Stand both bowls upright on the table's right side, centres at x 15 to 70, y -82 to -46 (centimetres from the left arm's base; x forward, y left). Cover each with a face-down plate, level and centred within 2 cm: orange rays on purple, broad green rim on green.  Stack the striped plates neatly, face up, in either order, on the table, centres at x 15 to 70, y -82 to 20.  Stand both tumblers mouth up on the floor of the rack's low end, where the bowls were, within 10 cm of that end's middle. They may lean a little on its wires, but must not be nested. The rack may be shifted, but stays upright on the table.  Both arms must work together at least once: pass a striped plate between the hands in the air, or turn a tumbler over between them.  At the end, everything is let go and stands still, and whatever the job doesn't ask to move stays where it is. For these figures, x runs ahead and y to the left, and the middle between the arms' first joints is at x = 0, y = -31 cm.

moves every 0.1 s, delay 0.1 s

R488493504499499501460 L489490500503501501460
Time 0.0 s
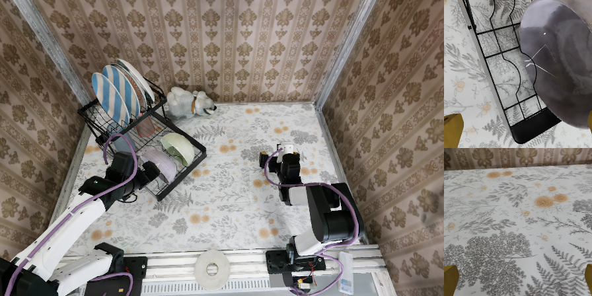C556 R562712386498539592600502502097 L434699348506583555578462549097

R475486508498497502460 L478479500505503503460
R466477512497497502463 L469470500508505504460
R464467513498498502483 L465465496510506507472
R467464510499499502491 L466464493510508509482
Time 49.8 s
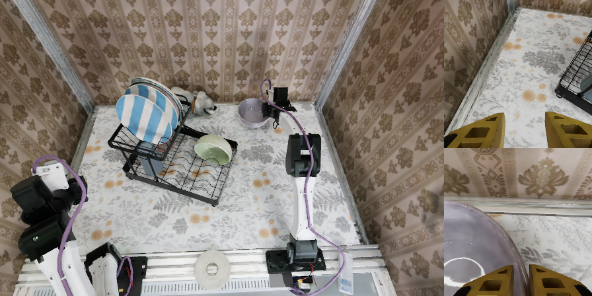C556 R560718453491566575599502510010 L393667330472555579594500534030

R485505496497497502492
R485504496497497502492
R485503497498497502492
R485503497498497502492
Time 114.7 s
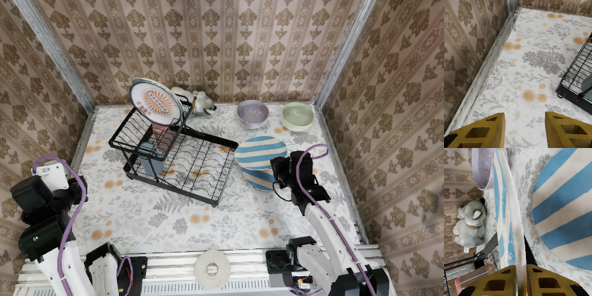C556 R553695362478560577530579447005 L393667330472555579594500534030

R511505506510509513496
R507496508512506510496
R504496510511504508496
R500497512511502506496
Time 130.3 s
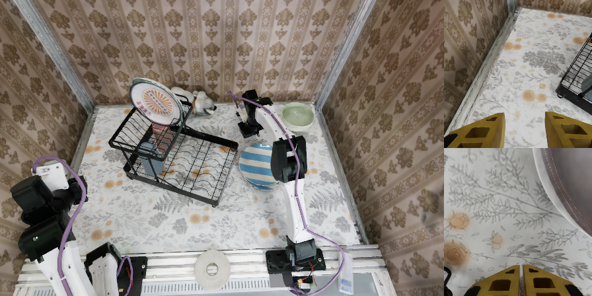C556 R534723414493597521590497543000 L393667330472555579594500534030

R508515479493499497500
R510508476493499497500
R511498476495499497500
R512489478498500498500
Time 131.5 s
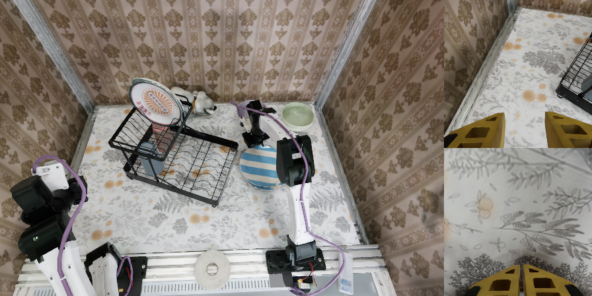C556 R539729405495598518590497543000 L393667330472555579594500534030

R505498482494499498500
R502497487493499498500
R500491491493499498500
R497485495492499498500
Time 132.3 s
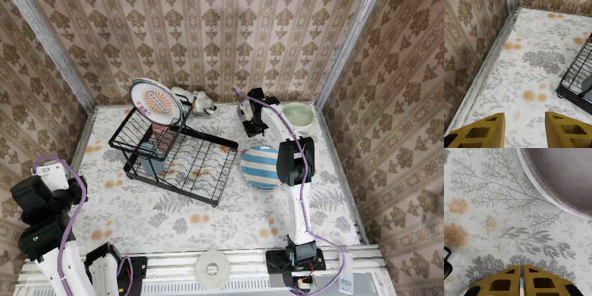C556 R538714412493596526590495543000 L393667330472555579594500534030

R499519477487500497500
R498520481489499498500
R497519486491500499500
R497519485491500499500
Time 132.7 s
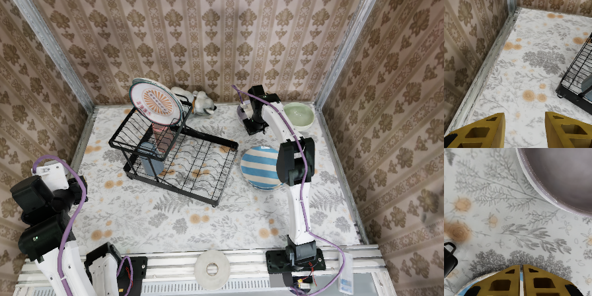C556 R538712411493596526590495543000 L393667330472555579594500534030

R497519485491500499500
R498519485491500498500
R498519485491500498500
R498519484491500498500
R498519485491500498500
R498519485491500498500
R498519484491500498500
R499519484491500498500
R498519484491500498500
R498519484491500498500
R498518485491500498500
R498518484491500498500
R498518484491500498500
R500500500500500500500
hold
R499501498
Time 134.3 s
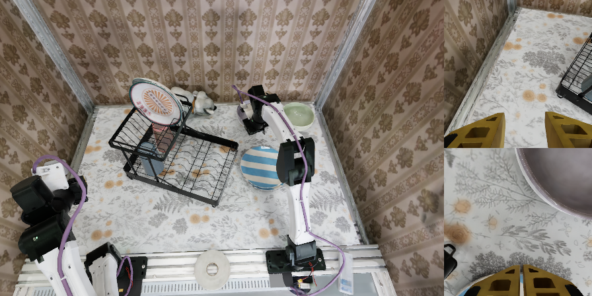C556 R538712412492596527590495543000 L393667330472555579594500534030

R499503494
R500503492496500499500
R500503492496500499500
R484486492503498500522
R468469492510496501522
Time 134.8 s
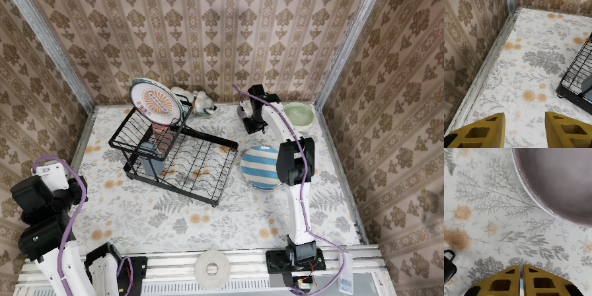C556 R538712414492595529590495543003 L393667330472555579594500534030

R454452489516494503516
R445438487521492504500
R447432486523493506500
R453436485522494507500
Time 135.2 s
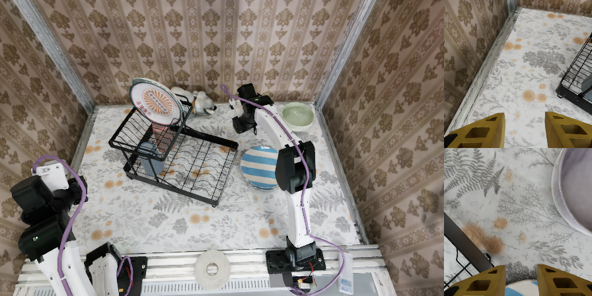C556 R523700410485590541586492550022 L393667330472555579594500534030

R457442481520495507500
R460446479519496508500
R461445475519495509500
R460442472520495510500
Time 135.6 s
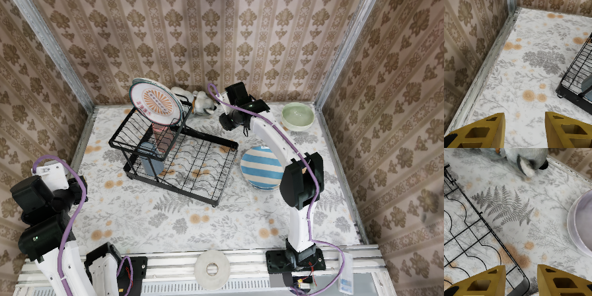C556 R508682403472578557582489556022 L393667330472555579594500534030

R463440468520495512500
R465439466520495513500
R469440463519495514500
R472440462519495515500
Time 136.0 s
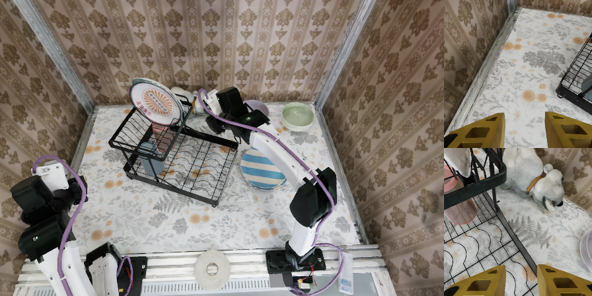C556 R495665391458562566578487561022 L393667330472555579594500534030

R476441458518494516500
R479442456518494517500
R477458469515495515500
R475473483511497513500
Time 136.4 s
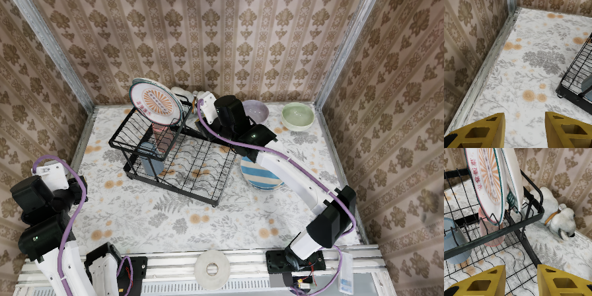C556 R487648377443543570573488567022 L393667330472555579594500534030

R482489496507499509500
R486500507503501505500
R488503512502502503500
R487503514502502503500
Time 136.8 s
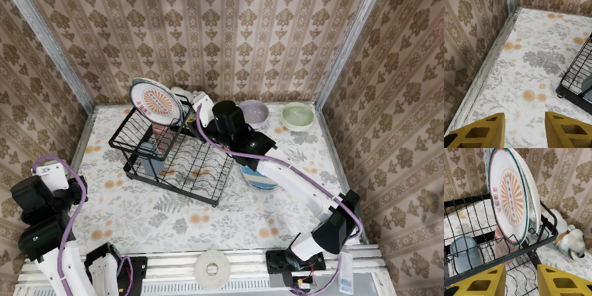C556 R482643374437532570572490569022 L393667330472555579594500534030

R487505515
R488501513501502502500
R489497512502502503500
R492493510502502503500
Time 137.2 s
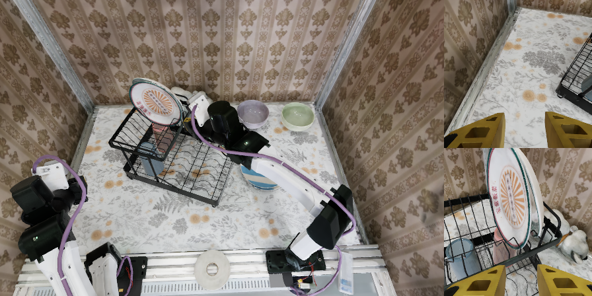C556 R479646376437533570572490569022 L393667330472555579594500534030

R496495506501501502500
R499497502
R500499501500501500500
hold
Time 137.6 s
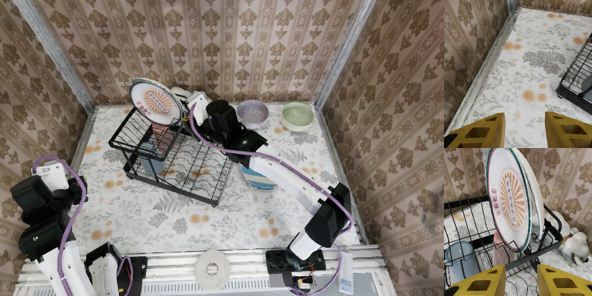C556 R478646377437532571572490569022 L393667330472555579594500534030

hold
R500499501
R500499501
hold
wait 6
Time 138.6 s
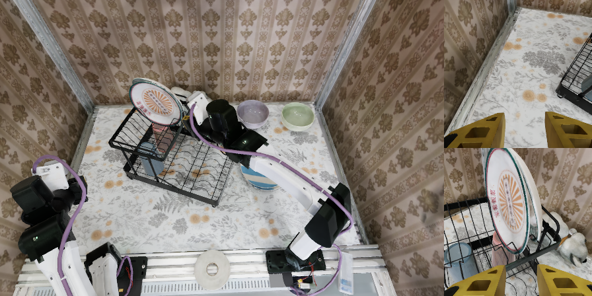C556 R478645378437531571572489568022 L393667330472555579594500534030

R499502500
R498502500
R499502500
R500502500
R500502500
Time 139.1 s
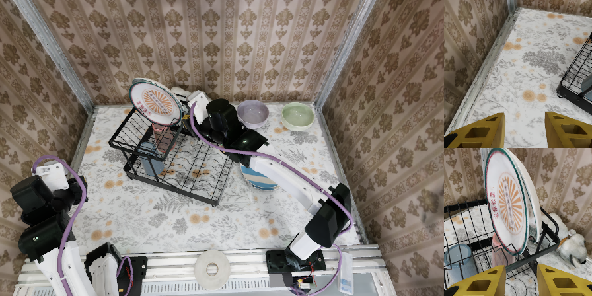C556 R478644378437531572573489568022 L393667330472555579594500534030

R500502500
R500503500
R500505500
R500506500
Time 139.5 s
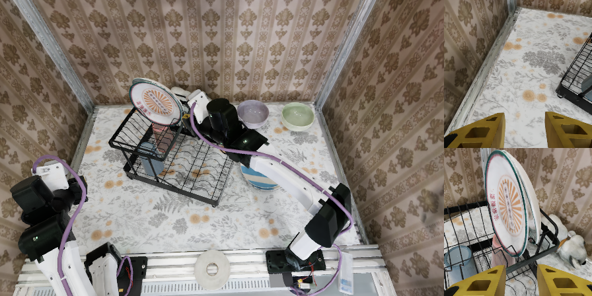C556 R478644378437530572573489568022 L393667330472555579594500534030

R500506500
R500505500
R500505500
R500505500
R500505500
R500505500
R499504500
R499504500
R499503500
hold
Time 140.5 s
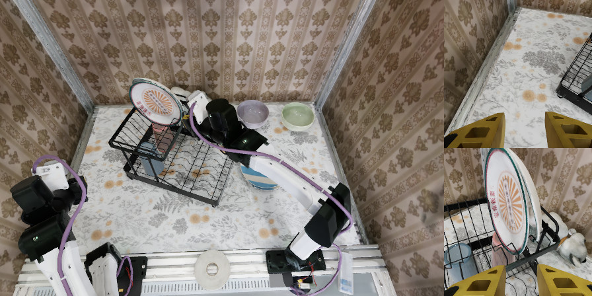C556 R478645378438532571572489568022 L393667330472555579594500534030

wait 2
R493502510501499502500
R486504521502499503500
R480508530503499504500
R479507534504499505500
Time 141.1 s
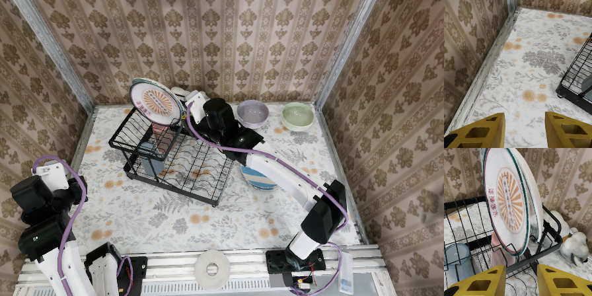C556 R476648381438533571573489568022 L393667330472555579594500534030

R481501531505499506500
R481494527506498507500
R482489523507498507500
R483488520506498507500
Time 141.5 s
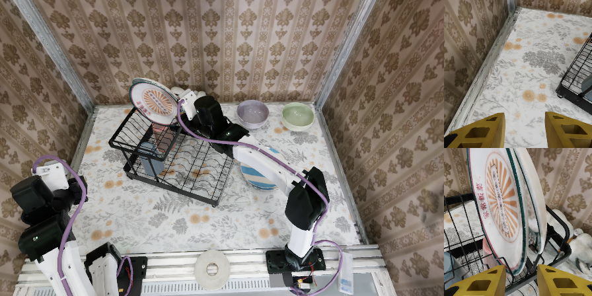C556 R470655390439534572573490567022 L393667330472555579594500534030

R488488515505498506500
R490490513505498505500
R491491512504498504500
R491491512504498504500
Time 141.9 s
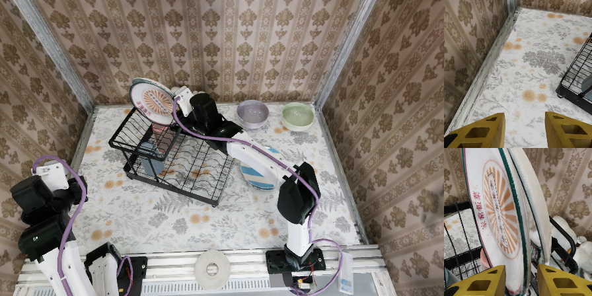C556 R466655394438532572573490567022 L393667330472555579594500534030

R491493511504498504500
R494494508503498504500
R496492506503498503500
R497490505504499504500
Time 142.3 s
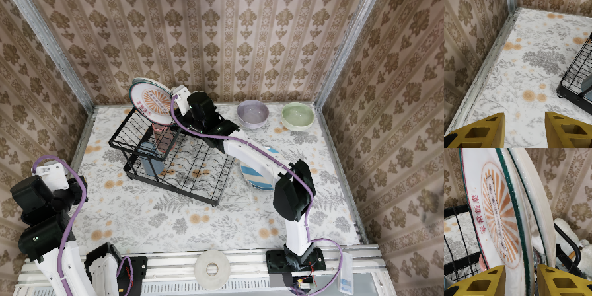C556 R464656396438531572573490568022 L393667330472555579594500534030

R500489503503499503500
R502489500503500502500
R504488498502500502500
R504488498
R503488498
R503488498
R503488498
R503488498
R503488498
R503488498
R503489498
R503489498
R503489498
R503489498
R503489499
R503489499
R503490499
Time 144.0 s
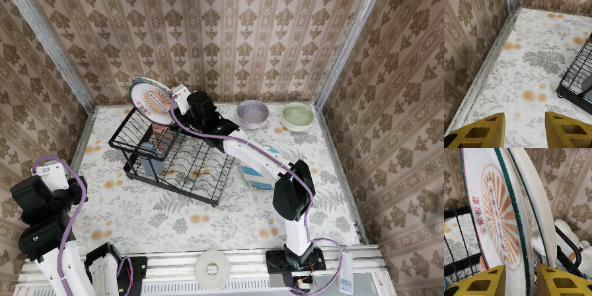C556 R464656396438531572573490568022 L393667330472555579594500534030

R503491499
R503491499
R503491499
R503492499
R503492499
R503493499
R502493499
R502493500
R502493500
R502494500
R502494500
R502493500
R502493500
R502494500
R502493500
R502493500501500501478
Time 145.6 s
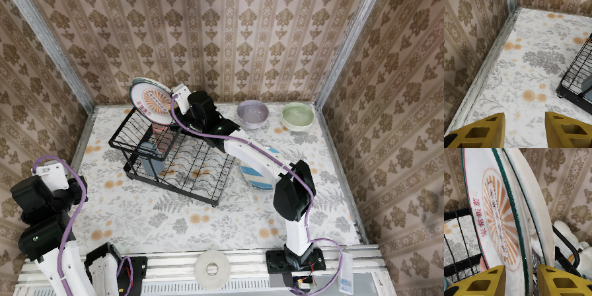C556 R464655396437530572573490568022 L393667330472555579594500534030

R502493500501500501478
R502494499501500501493
R500494498
R500494498
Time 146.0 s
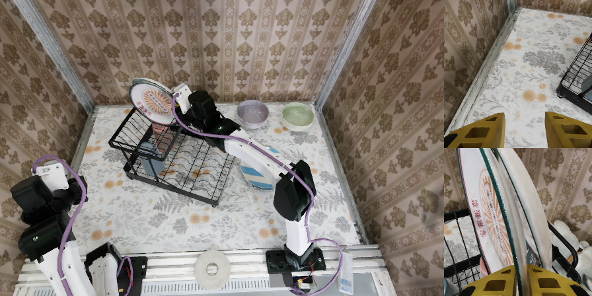C556 R465655396438530572573492567005 L393667330472555579594500534030

R500494498
R499483499505499503496
R498472500509499506496
R497462501512500510496
R497451502515500513496
R498447500518500513496
R498443498521501512496
R498440495523501513496
R499436493524501514496
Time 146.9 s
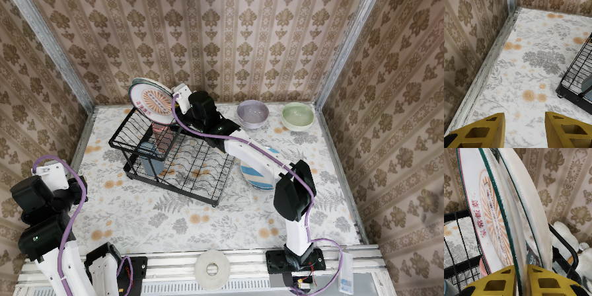C556 R464655396437529572573491567005 L393667330472555579594500534030

R500431494523502516496
R500426495522502519496
R501426496521502519496
R501428496521502518496
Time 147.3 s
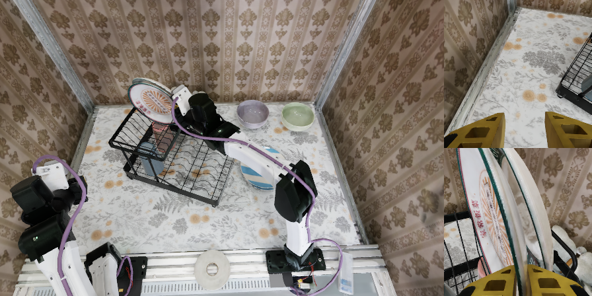C556 R464654396437525573573488567005 L393667330472555579594500534030

R501428495519501519496
R501426494518501521496
R500423494518501522496
R501425494518501521496
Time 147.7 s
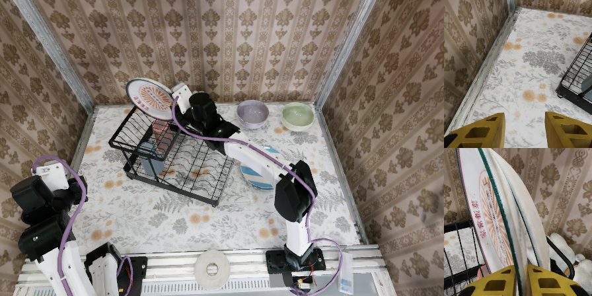C556 R464651397437521574574488566005 L393667330472555579594500534030

R501427494518501520496
R501424493518501522496
R501425493518501521496
R501426493517501521496
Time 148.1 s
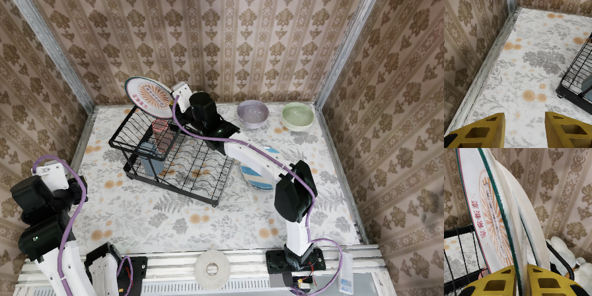C556 R463649397436519575574490566005 L393667330472555579594500534030

R501423493518501521496
R501425493517501521496
R502425493518501520496
R502426493517501520496
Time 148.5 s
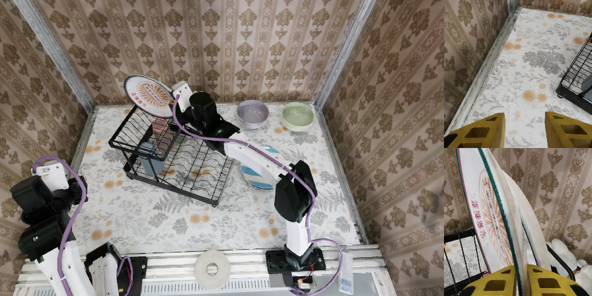C556 R463648397436517575575491566005 L393667330472555579594500534030

R502426493517501520496
R502427493517501519496
R502427493518501519496
R502427493518501519496
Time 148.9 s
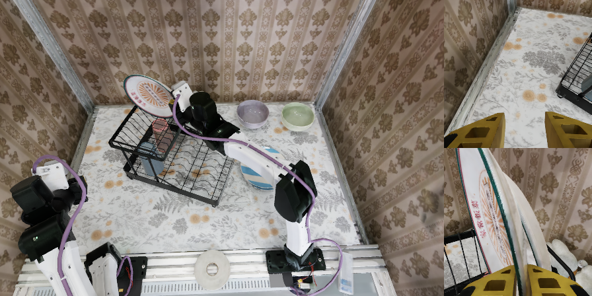C556 R463648397436517575575491566005 L393667330472555579594500534030

R502427493518501519496
R502427493517501519496
R502428493517501519496
R502425493518500520496
R503428494517500519496
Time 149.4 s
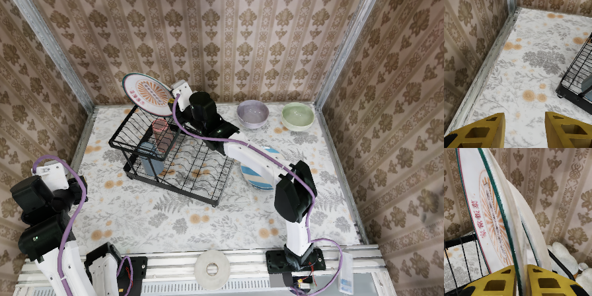C556 R463647396435515575575492566005 L393667330472555579594500534030

R503425494517500521496
R502423494518500522496
R502427493517500521496
R502427494517500522496
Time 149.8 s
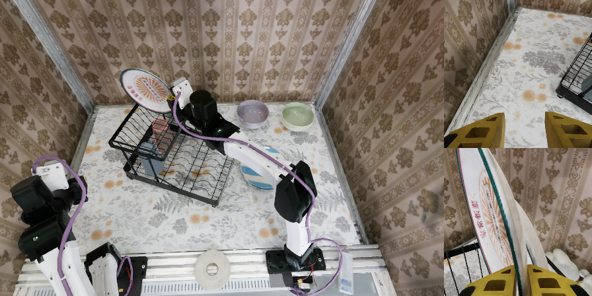C556 R462642397435510575575494566005 L393667330472555579594500534030

R501428493517499523496
R504433492516499521496
R507437490514499518496
R510447488512499514496
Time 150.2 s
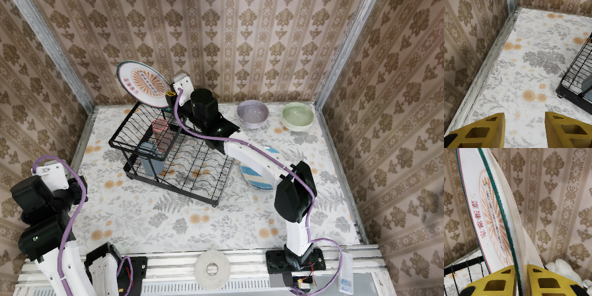C556 R462638397435504575575497566005 L393667330472555579594500534030

R512453485509499511496
R518455481509498509496
R524457478509497507496
R531460476509498506496
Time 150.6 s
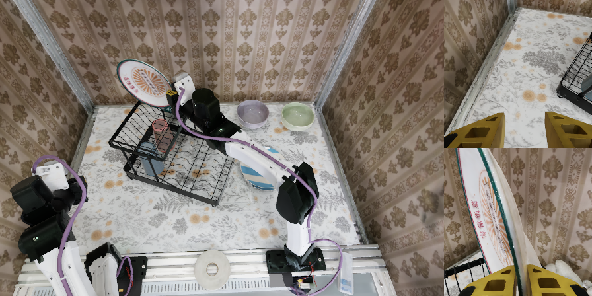C556 R464636395434504575575498566005 L393667330472555579594500534030

R535462477509499504496
R540465476509499503496
R542468474509499501496
R532471478509498502496
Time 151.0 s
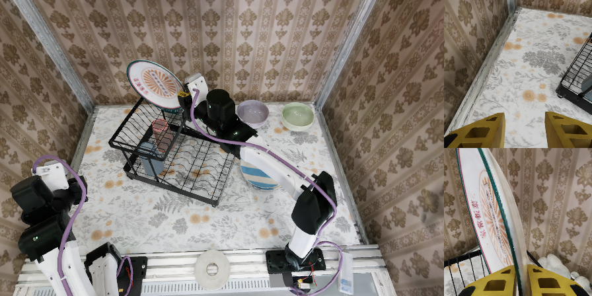C556 R474633390435505576576497565005 L393667330472555579594500534030

R532473478509498502496
R532476478508497502496
R532481479507497501496
R536480478507497501496
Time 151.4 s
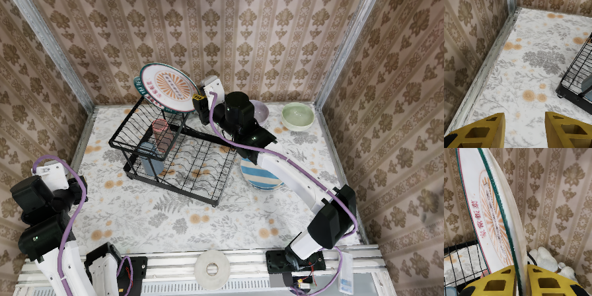C556 R486631384435507576576494565005 L393667330472555579594500534030

R537479477508497501496
R533480477508497501496
R534481481510497499496
R536483485511496497496
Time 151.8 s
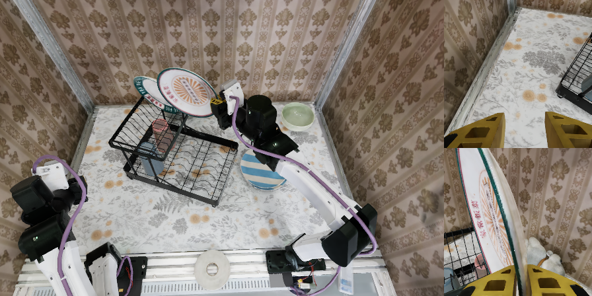C556 R499630380436509577576492564005 L393667330472555579594500534030

R535486488511496496496
R533481497517497494496
R528474503524496493496
R525480511526496490496
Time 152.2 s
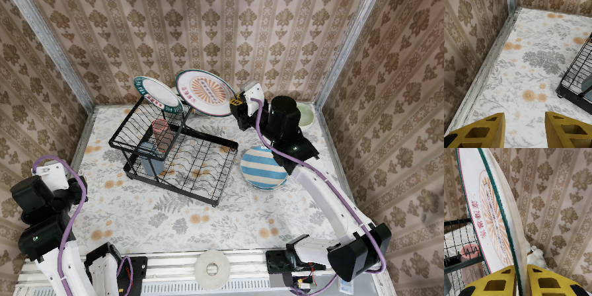C556 R513629379438509578576485563005 L393667330472555579594500534030

R525486517526496488496
R520487517525496488496
R521489518526495486496
R523494519526495485496
